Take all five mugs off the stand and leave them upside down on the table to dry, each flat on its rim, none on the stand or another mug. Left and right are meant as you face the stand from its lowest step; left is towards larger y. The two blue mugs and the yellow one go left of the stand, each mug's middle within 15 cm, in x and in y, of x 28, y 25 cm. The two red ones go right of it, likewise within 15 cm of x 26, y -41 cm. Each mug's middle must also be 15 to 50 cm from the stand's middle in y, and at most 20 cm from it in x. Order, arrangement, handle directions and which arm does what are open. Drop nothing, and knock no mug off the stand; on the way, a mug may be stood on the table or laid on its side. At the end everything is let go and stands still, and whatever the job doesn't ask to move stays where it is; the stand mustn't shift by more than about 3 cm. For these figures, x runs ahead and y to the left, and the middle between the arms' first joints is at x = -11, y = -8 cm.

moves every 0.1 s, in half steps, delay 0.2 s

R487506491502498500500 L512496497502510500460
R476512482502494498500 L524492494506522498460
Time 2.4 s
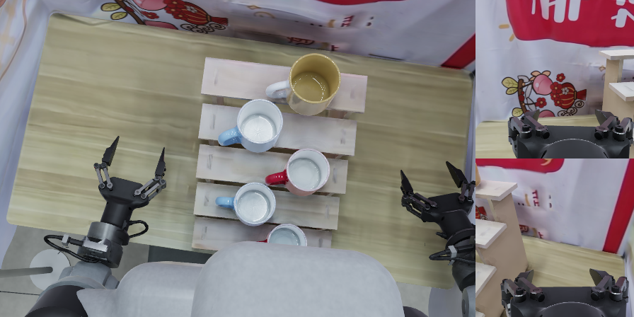C581 R595782285484557580598502518090e597714135 L460778298523527594597499476089e422727146

R461524467500492500500 L526494494506526498468
R455526462502492500500 L525498492506526499488e442494527
R448532454504490500500 L524494494506524499500e446496527
R446534452504488500500 L522496494506524498500
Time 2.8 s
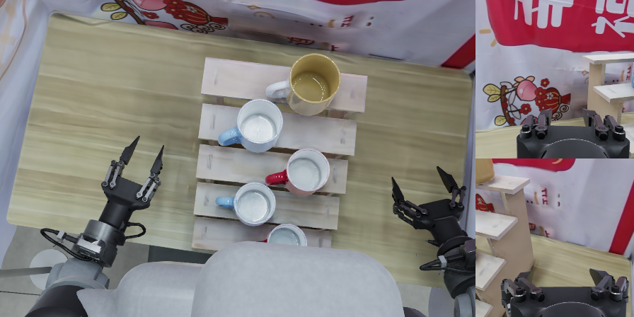C581 R589785281480555581597499524090e594710133 L466775296540521589591499459047e415726150

R460532457500492500500 L516494497506518498500
R462530457502492500500 L512498497504516500500
R454530454506490501500 L518496496504518498500
R453534448504490502500 L518496496504518498500
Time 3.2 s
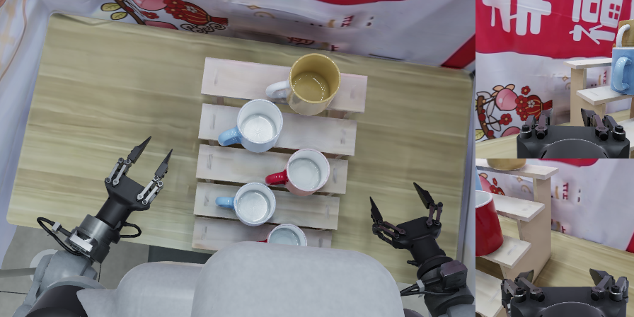C581 R579789274474552582595496532090e590705130 L471774295553518583584498446047e406726155

R455534448504488502500 L518496496504518498500
R455532446506486503500 L518494496504518498500
R457534447504488504500 L516496497504518498500
R457534445504488504500 L516496497504518498500
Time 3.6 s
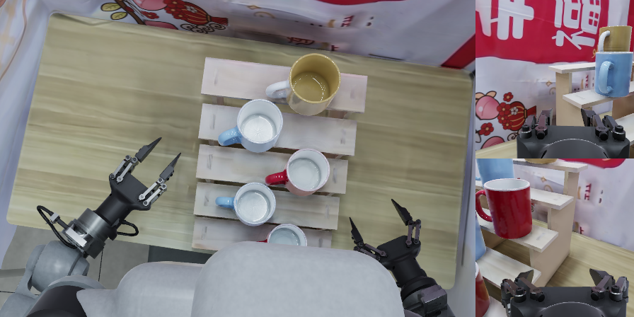C581 R569794264465546582591495541090e586702129 L476773294565514575576498435047e400727160

R455530446508486505500 L516496497504518498500
R457532447507486507500 L518494496504518498500
R456532452507486509500 L518496498504518498500
R452532452509484509500 L520494496504520496500
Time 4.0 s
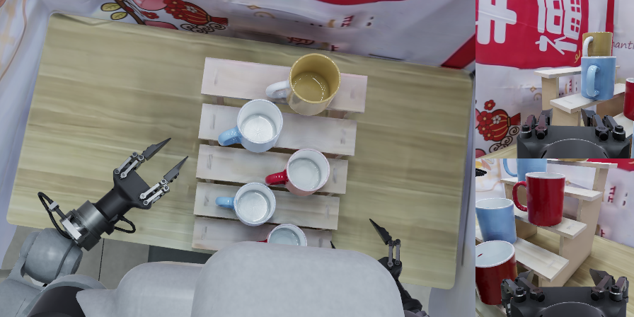C581 R560800254456540580586495550090e585703128 L480771293575511566566498425047e395729166

R454532454509484509500 L518496496504518496500
R455530466507484509500 L516496497504518496500
R456528476505486510500 L516496497502516496500
R462522483505488508500 L514498499502514498500
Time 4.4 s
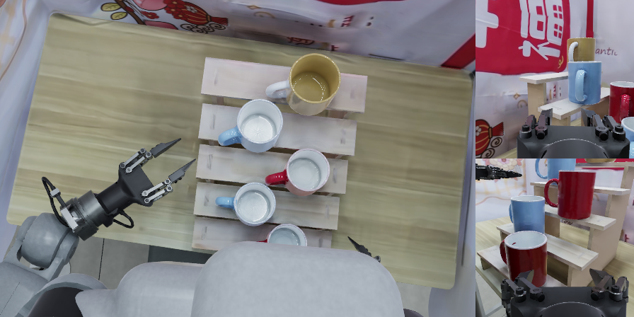C581 R550805245444531577580497559090e586708129 L484770291583506555555498417047e390731173

R471518486504490506500e490532505 L512498497502512498500
R475514490504494506500e486528501 L510498499502510498500
R482512498502498506500 L510498499502510498500
R482510498500496504500 L508498499502508498500
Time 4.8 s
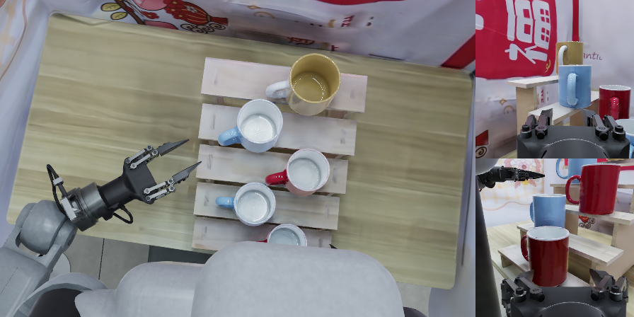C581 R543809242437525574576499565090e587714131 L487769291588504547547498412047e388733179

R486506497502496504500 L506500499502506500500
R488504497e488516501 L504500498500506500500
R488508497500496502500e484514499 L504498500500506498500
R492506501 L506500499500506498500
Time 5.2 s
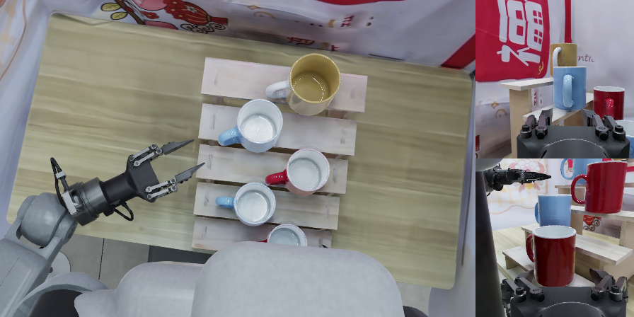C581 R540810242435523572574500567090e586717132 L489768290591503542542498409047e386735182

R494506501502498502500 L506500499502506500500
R494506499
R496504500
hold
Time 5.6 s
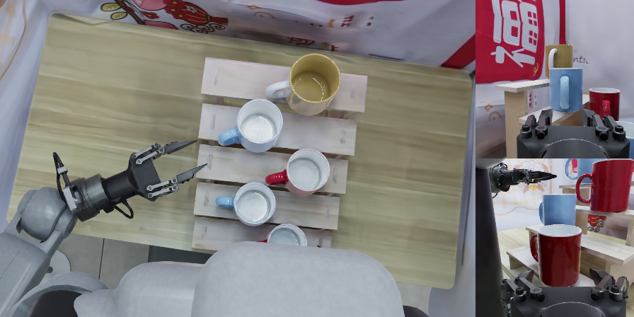C581 R538811242433521571573500568090e584719132 L490768290592502539539498408047e386735184

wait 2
R487504511 L519500506
R476506522 L537500513
R467504535 L550496520
R467504539 L552494520
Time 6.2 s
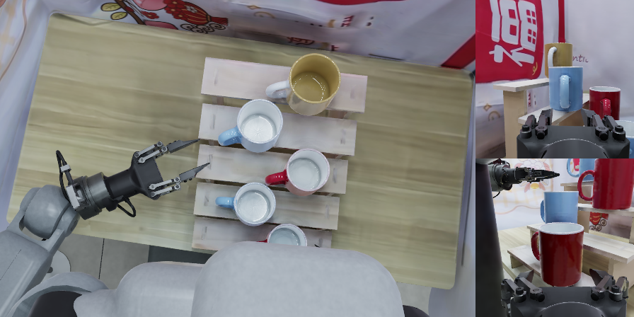C581 R536812243433522571572501569090e583722132 L493769291592503539539498408047e387738186

R478500528 L535494513
R484500523 L529494512
R484504521 L529498514
R486502519 L523496510
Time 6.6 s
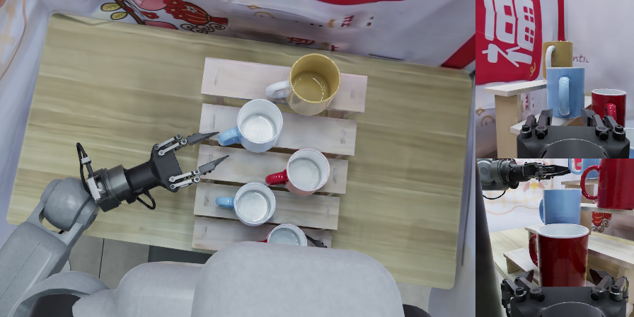C581 R531814248433522571573501569090e580726133 L501769294592502539539498408047e389744190

R489500517 L517496507
R489502515e508508505 L517498507
R493500511500502500460e510504505 L512498505500500498460
R496498502500500500460 L504498504500500498460
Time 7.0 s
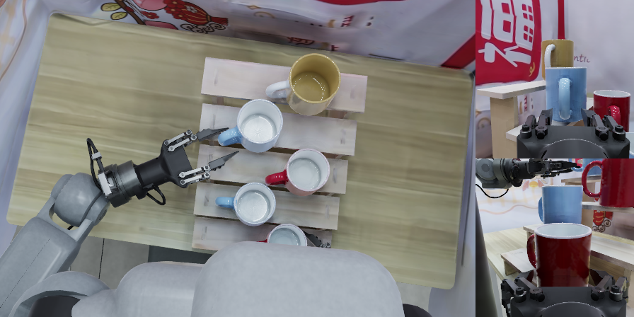C581 R528814252433522571573501568090e579729134 L505769296592502539539498408047e391747192

R500498500500500500460 L500500502500500500466
R500498500500500500460 L500498500500500500485
R500498500500500500460 L500498500500500500486
R500498500500500500460 L500500500500500500486
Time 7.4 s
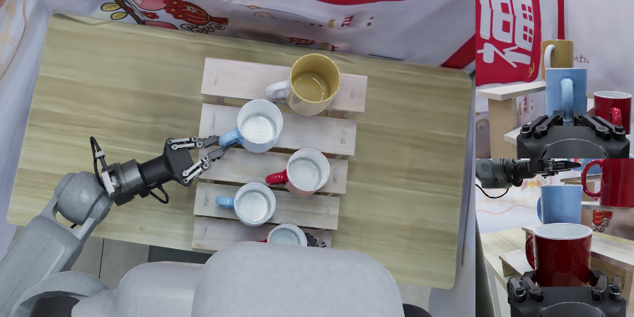C581 R528814252433522571573501568079e580729134 L506768296592502539539498408015e392748192

R501484492 L494486495
R505472484 L487472489
R505478488 L493476493
R504490498 L500484498
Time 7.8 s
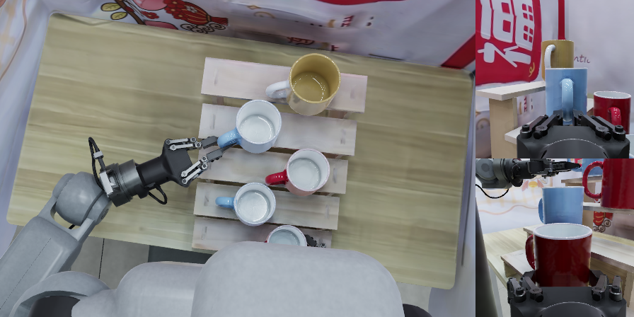C581 R528812250433522571573501568079e581727134 L504767295592503539539498408015e391747192

R502496504 L502492500
R502496504 L502492500
R502496504 L502492498
R502496504 L502492498
R502496504 L500494500
L500496502
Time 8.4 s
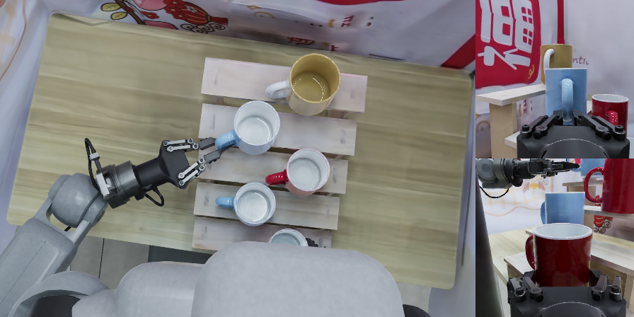C581 R528811249433522571573501568079e581725133 L504766295592502539539498408015e390746191

hold
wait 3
R511490489501500492490 L485490493511492507490
R522478480502498482490 L471480486521486514490
R534466475502498474490 L464476479524484520490
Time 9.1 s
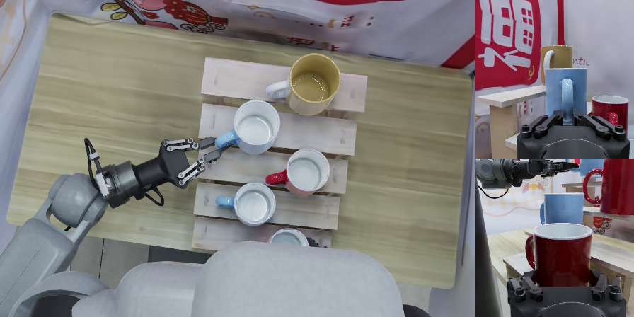C581 R529810249434523571573498569079e581722132 L503765295591502541541503409015e390743188

R544460478503496468490e510410479 L462476483526484522490
R551456488503496464490e521408486 L463478485526484522490
R549456492503492464490 L459482489526484522490
R551456506505490465490 L457484492524484522490
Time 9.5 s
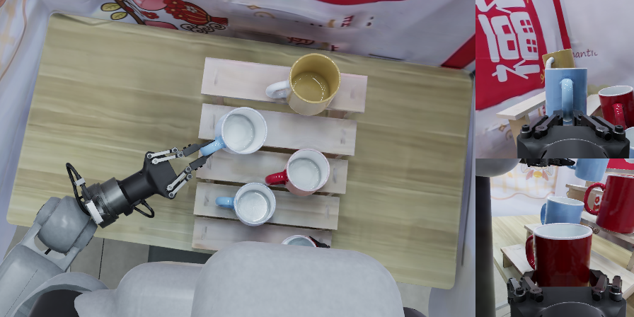C581 R538803246439536570569480570079e581709128 L495760292585507553549527417015e390734176

R556462517507492465490 L457488496524484524490
R557464529509492463490e527454506 L458490498522484526490
R557468535509492463490e533460507 L456492502522484526490
R528480518504492480490 L476494500513490515490
